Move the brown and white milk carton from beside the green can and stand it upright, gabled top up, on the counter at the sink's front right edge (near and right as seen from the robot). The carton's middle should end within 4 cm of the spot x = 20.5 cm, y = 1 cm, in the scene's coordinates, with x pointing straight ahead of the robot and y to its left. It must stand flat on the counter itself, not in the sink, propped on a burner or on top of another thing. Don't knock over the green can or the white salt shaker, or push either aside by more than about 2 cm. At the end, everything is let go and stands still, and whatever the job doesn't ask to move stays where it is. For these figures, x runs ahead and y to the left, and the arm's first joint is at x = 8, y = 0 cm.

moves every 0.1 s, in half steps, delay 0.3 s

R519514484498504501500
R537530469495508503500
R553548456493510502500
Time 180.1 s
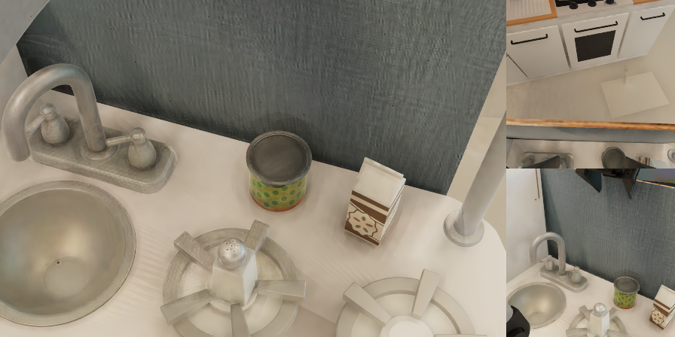C556 R492599368524567570595500468073

R555564448491510504500
R549572449490506506500
R532556465492502506500
R532554467495500505500
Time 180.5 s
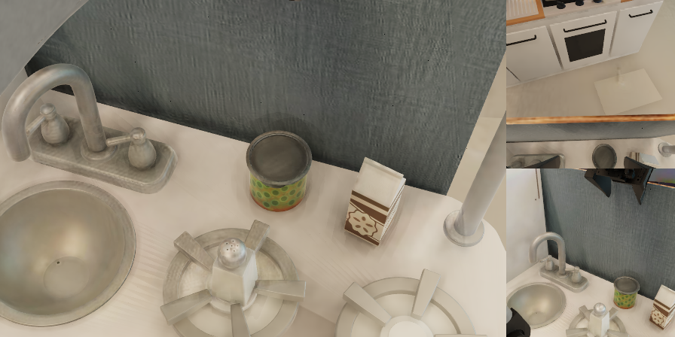C556 R502604361530569566592499460073

R535554470495500505500
R546566460493504504500
R533558467493502504500
R532562471493502504500
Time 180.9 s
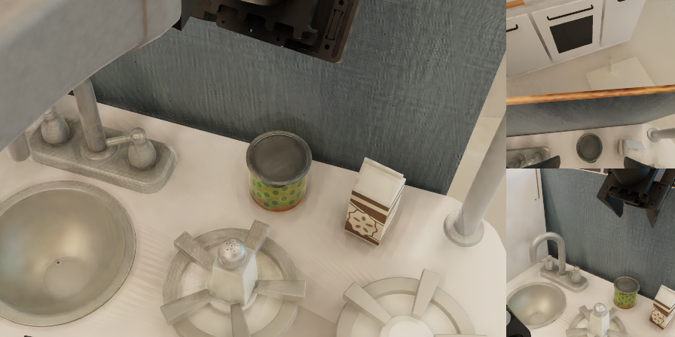C556 R508610357531571563590500456073

R534570474494502507500
R544580468492504508500
R534576472490504508500
R526568480492500508500
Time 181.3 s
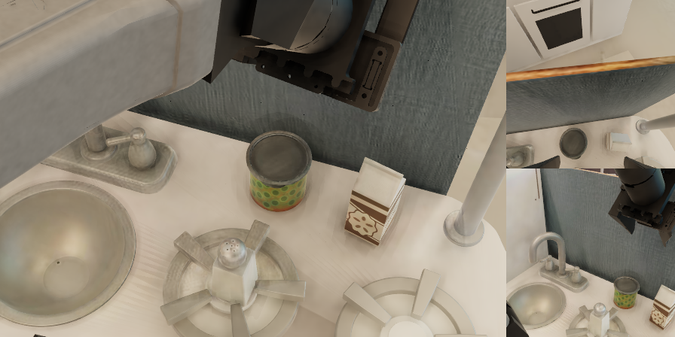C556 R515616351534572561588499452073

R518560486494498507500
R519556484497498505500
R515556483496498507500
R510552486496498507500
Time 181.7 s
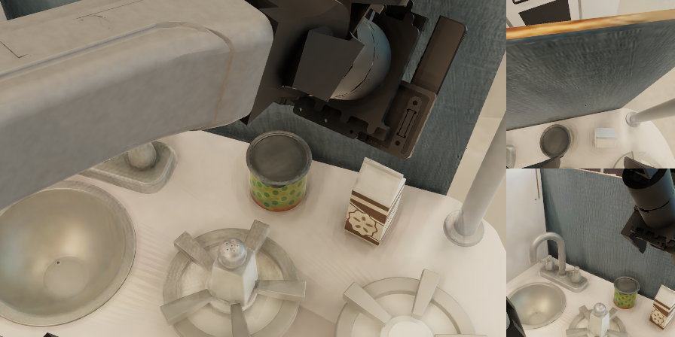C556 R521623347535574557586499448073

R507548489496496507500
R503544490496496507500
R501544490494498507500
R499544487494498507500
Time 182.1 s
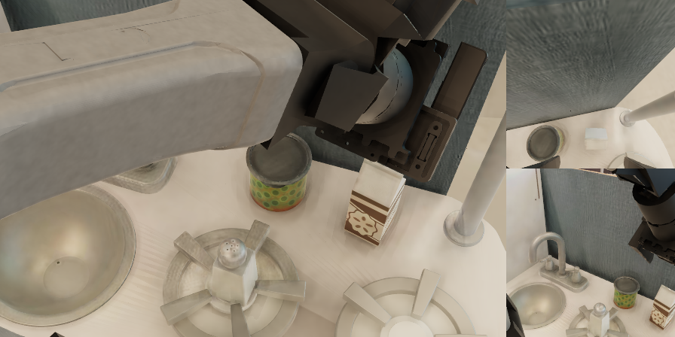C556 R525627345536574556585499447073

R499546487494498509500
R498544485494498509500
R495540488496498509500
R490536491496498509500
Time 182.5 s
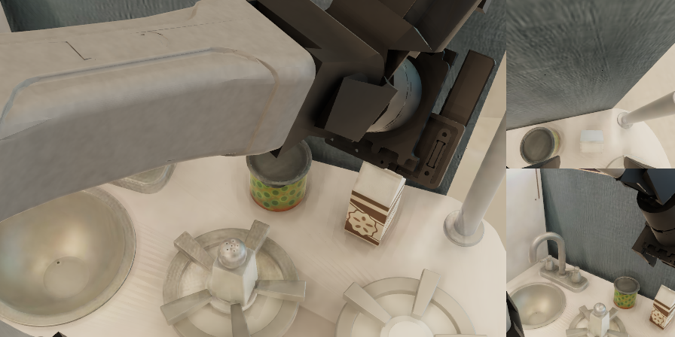C556 R527629345537574556585498447073

R487534493496498509500
R487534493496498509500
R486534490496498509500
R488530491496498509500
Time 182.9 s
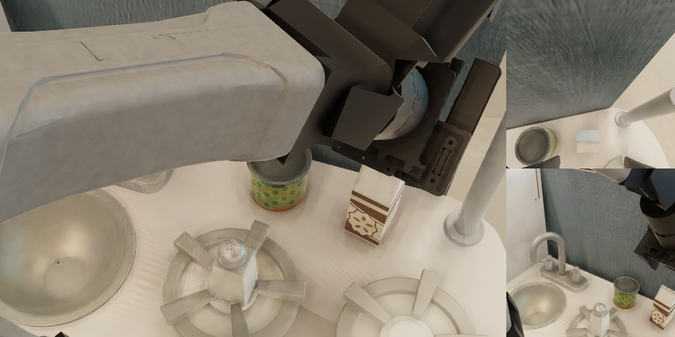C556 R528630345537574556585498447073

R493518494497498505500
R498504499
hold
hold
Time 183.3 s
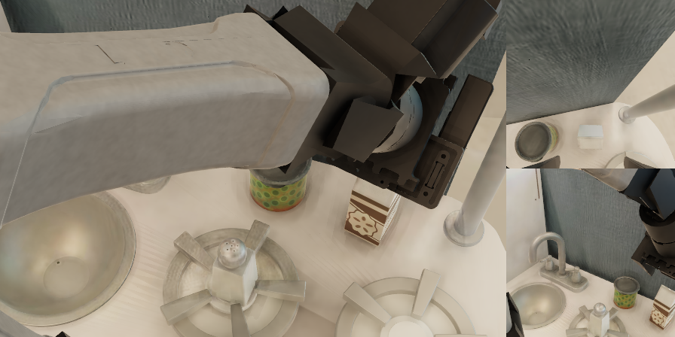C556 R526634343533577555585500448073

hold
R504528507498502501489
R509550515498502501489
R511566520
R509548513
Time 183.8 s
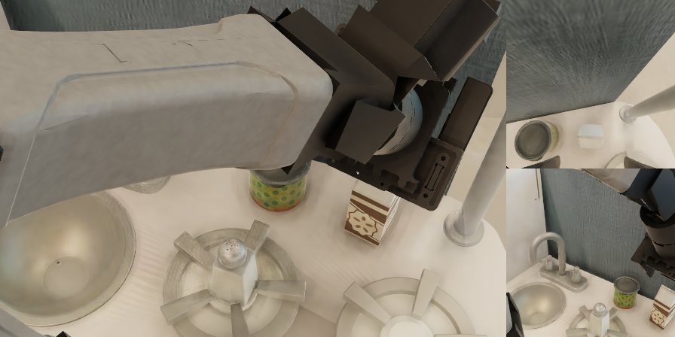C556 R526635344533577555585501448066

R512532518501504496500
R517520521504504493500
R520522520504506493500
R513528512502506494500
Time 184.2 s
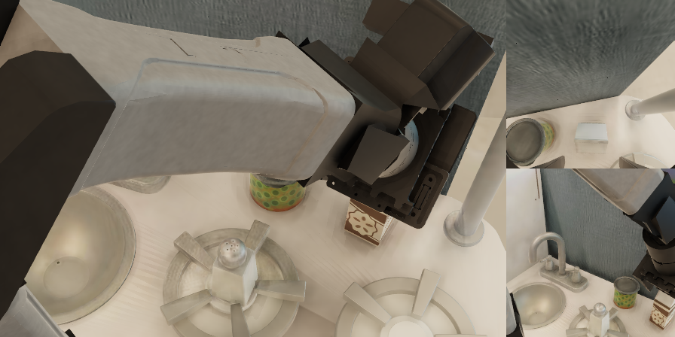C556 R527645345530579553586502448062

R510524509501506496500
R510518511501504496500
R511514511501504496500
R510514511501504496500
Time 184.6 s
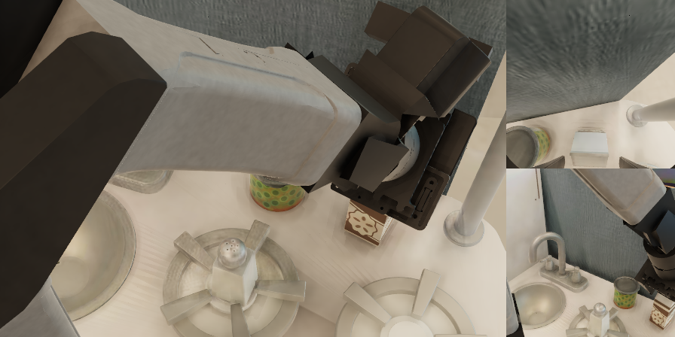C556 R528649346531579553585502448062

R508516508501504496500
R504514507
R505510505
R505504505
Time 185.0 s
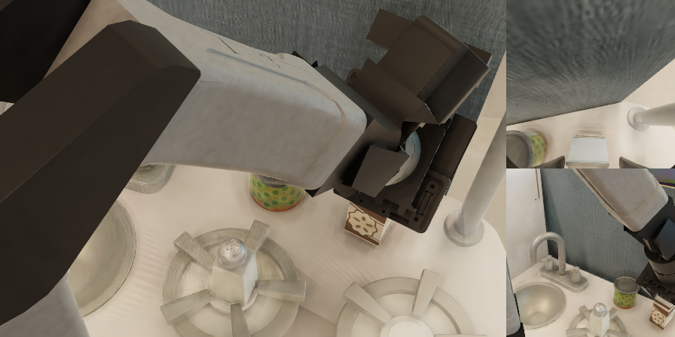C556 R529652347531578554585502448062

R505500503
R503500503
hold
hold
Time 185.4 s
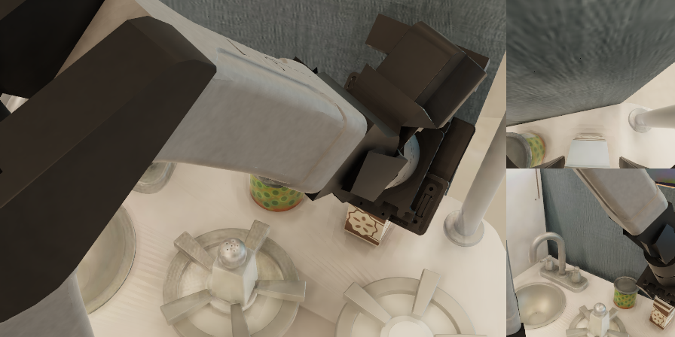C556 R529652348532578554585501448062

hold
hold
hold
hold
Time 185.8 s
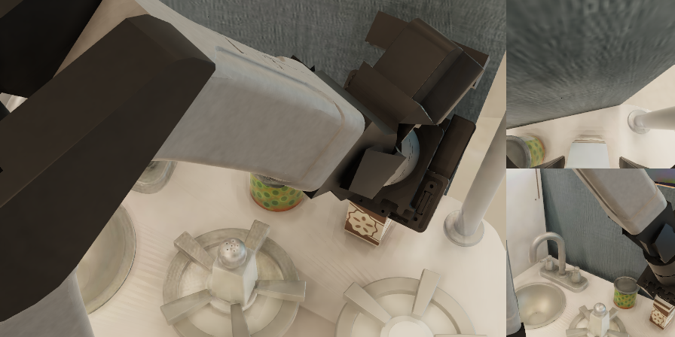C556 R529652348533577554585501447062

hold
hold
R500500500500500500460
R500502500500500500460
R500502500500500500460
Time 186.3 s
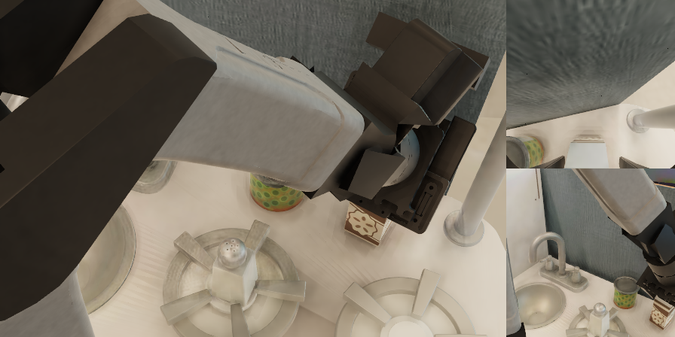C556 R529652348534578553584500446062

R500500500500500500465
R500500500500500500466
R500500500500500500466
R500484500
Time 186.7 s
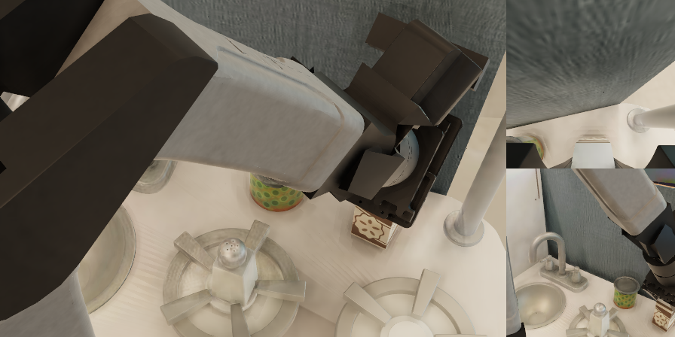C556 R529652348534578553584500446035

R500468500
R498432499
R497396497
R494366498
R491358496
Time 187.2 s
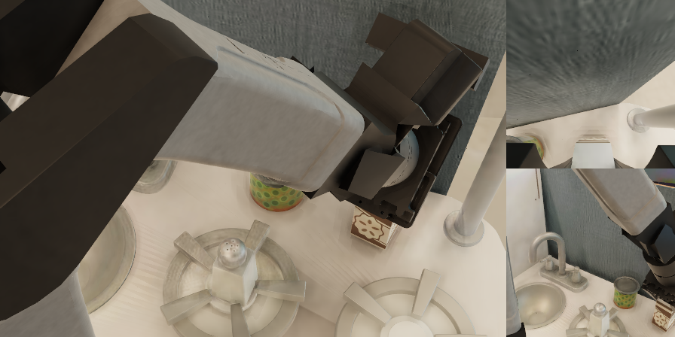C556 R528652347532579552584501446034

R466376481
R441400464
R445438465494500507490
R464464474494502507490
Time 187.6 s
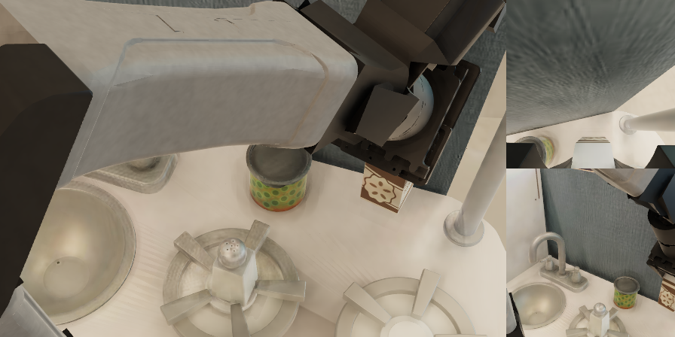C556 R529632349536575555584499446034

R486480484495502505490
R494484490
R499480496
R502478499
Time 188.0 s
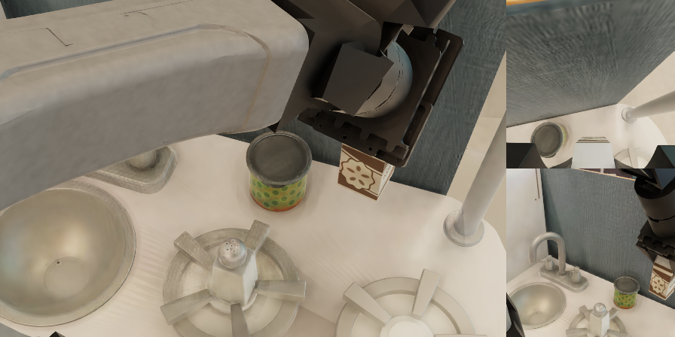C556 R523627345533578553585501447034

R504478501
R502486501
R501490498
R499494498
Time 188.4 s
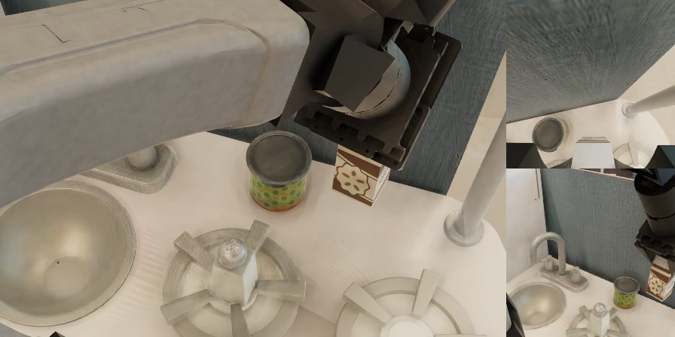C556 R522625344533579552584501446034

R500494500
R502496501
hold
hold
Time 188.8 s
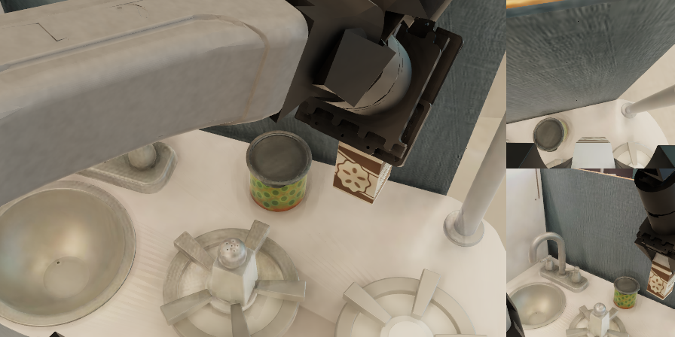C556 R522624344533578553584500446034

hold
R478498490
R454496479
R428500466500498500490
R410512456497496505490
R406524450492498508490
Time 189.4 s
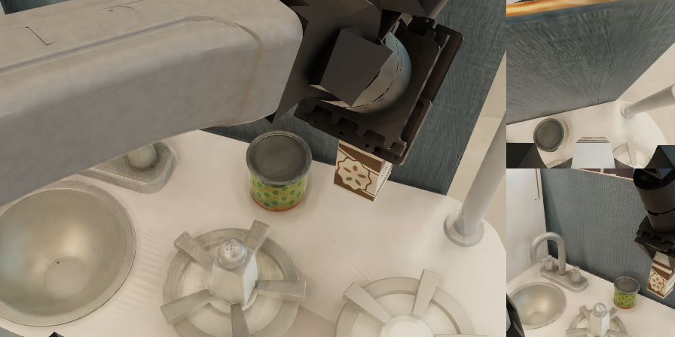C556 R520621343535576555585499447034

R430530459489500510490
R430532459489500510490
R427534456489500510490
R412534450489500510490
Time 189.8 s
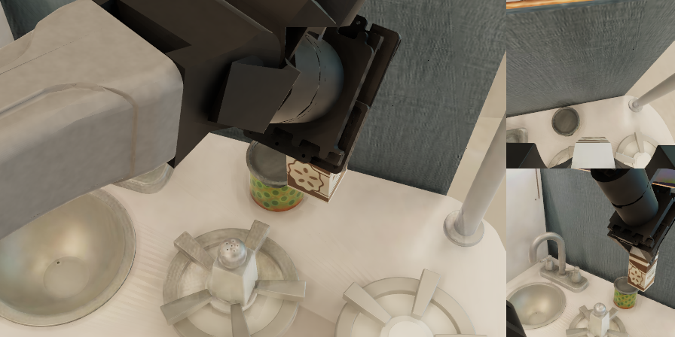C556 R507619339535574557586499449034

R433530457489500510490
R437534456489502510490
R434542453487504509490
R417546447487502509490
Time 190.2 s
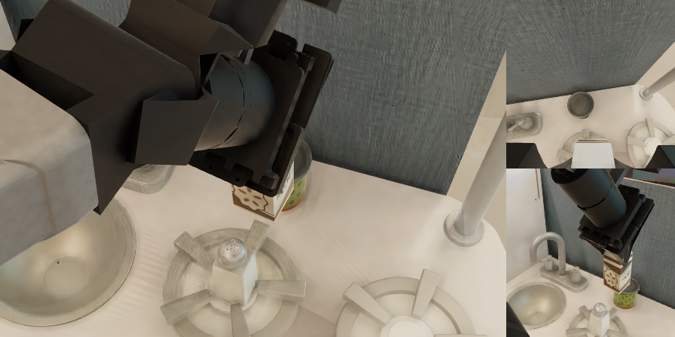C556 R496619334533574559588500452034

R436540454488504507490
R444546452488508507490
R444556452486510507490
R431566447484506506490
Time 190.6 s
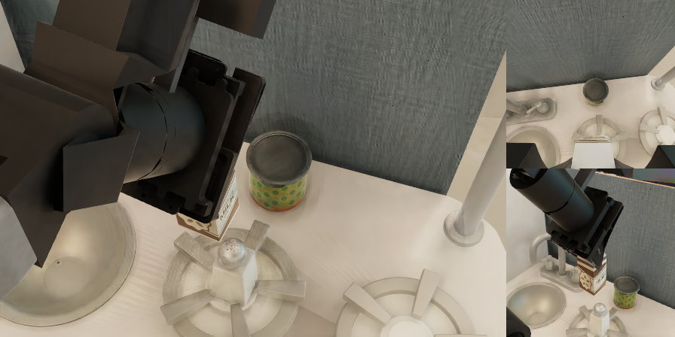C556 R485620330530573561590501456034

R454552455486510505490
R473566460487514503490
R483580464488518499490
R470598463486510498490
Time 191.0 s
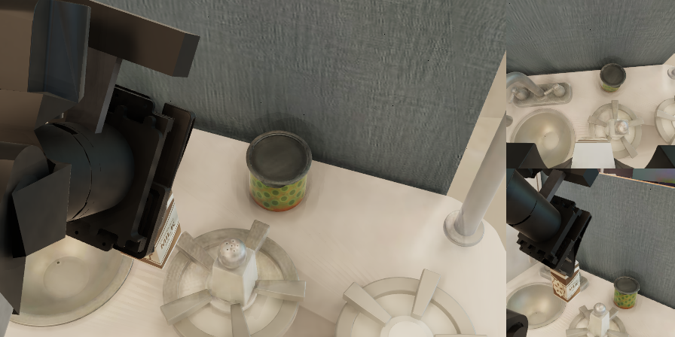C556 R474625325525575562592502460034

R481574470488510499490
R499566481494516498490
R509562490499518498490
R506570493497510497490
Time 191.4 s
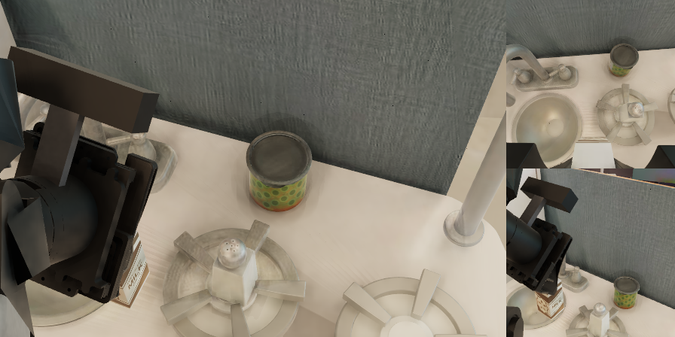C556 R469636321525577558591501459034

R501562496497506497490
R499548502
R498540506
R499534504
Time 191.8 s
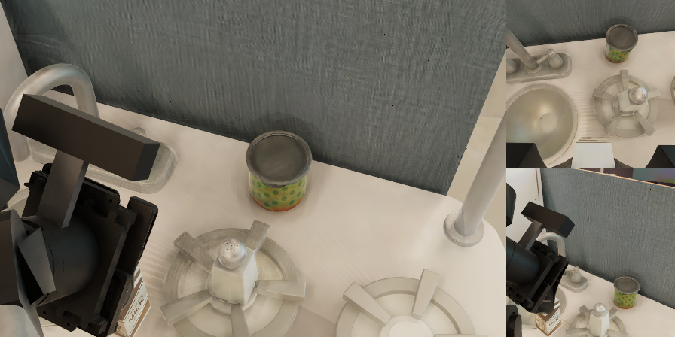C556 R470644319529578555589500454034

R501530502
R501530502
R502532501
R502534499
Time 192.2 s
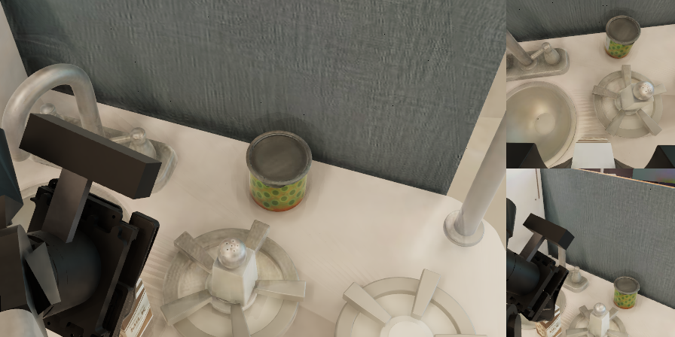C556 R469648320529577556588500453034

R502532499
R502524499
R502518499
R502516499
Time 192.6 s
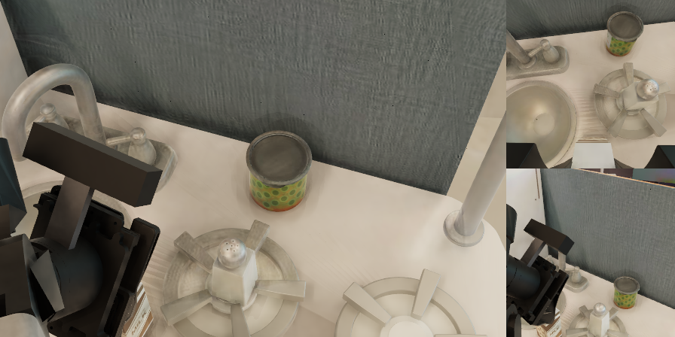C556 R469651320530577556588500453034

R502516499
R503516497
R503514497
R501510496
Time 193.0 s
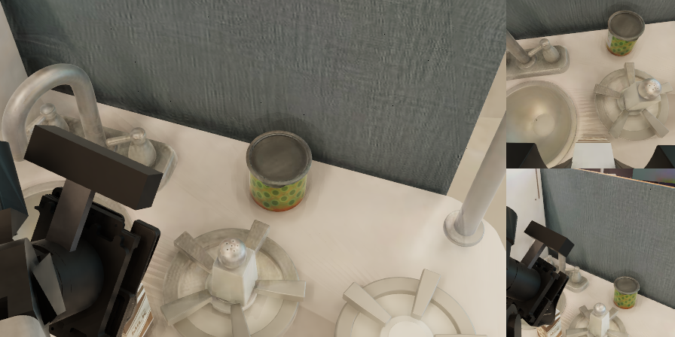C556 R469651320530577557588501453034

R501506498
hold
hold
hold
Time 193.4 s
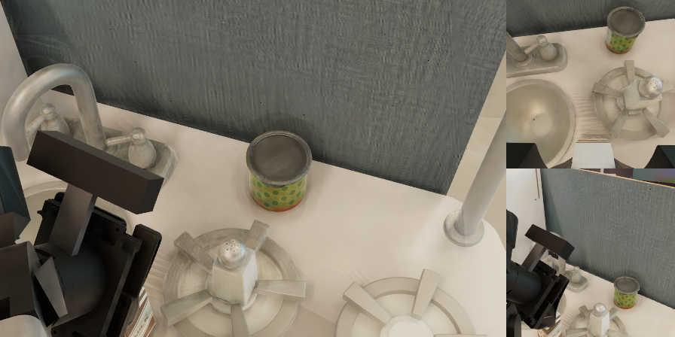C556 R469652320530577556588500453034

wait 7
R501502498499500502540
R501502498499500502540
R499502498499500502538
R498500499499498502517
R498496501
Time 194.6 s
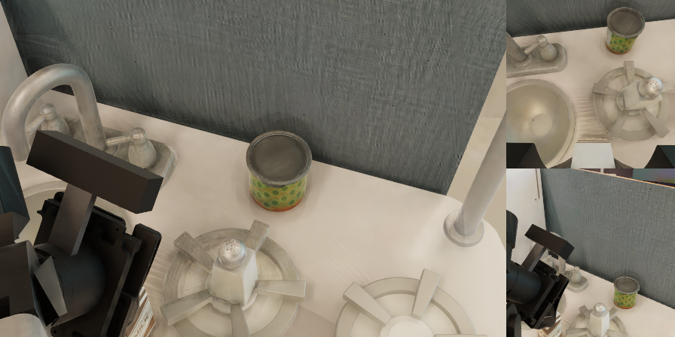C556 R469653320530577556588499453056

R498496501
R498496501
R498476499
R498454499
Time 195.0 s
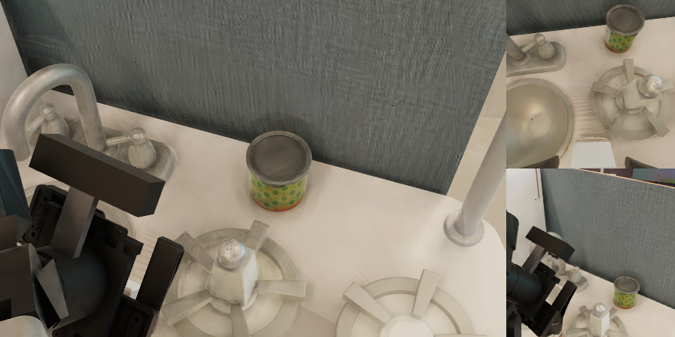C556 R469653320530577556588500452074

R500408506
R503372511
R505404505
R506454493495498497500
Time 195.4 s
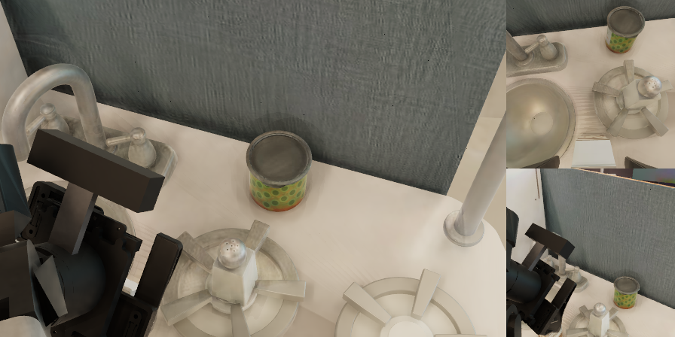C556 R469648320529577556588501453074

R506502479487498494500
R506512477486498496500
R504508485490500497500
R503504488492498498500
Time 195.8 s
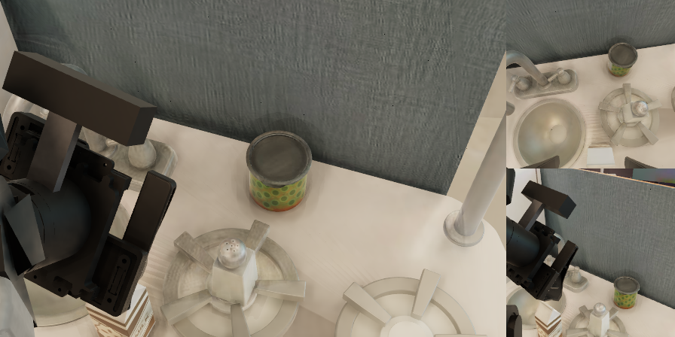C556 R469635323529576559588503453074

R503504490
R502500494
hold
hold
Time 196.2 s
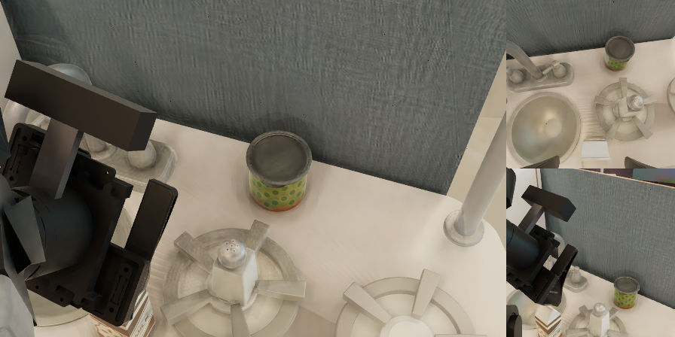C556 R469636321529577556589500454074

R499496504
R499496504
R499496504
R499496504
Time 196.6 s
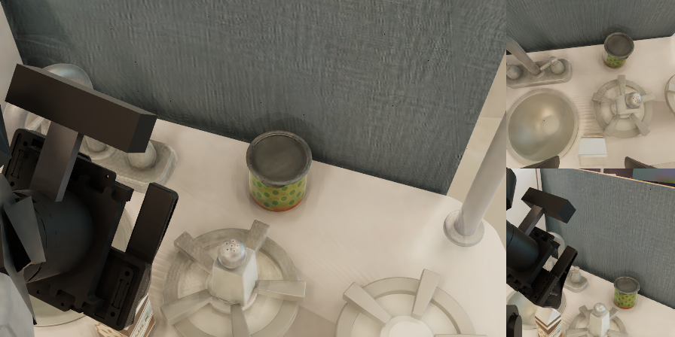C556 R470636320529578555589499454074

R499496504
R499496504
R499496504
R499496504
R499496504
R499496504
R499498504
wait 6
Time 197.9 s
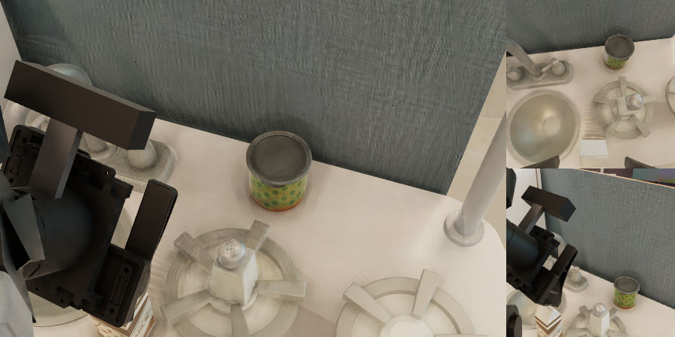C556 R469636321529578556589500454074

done
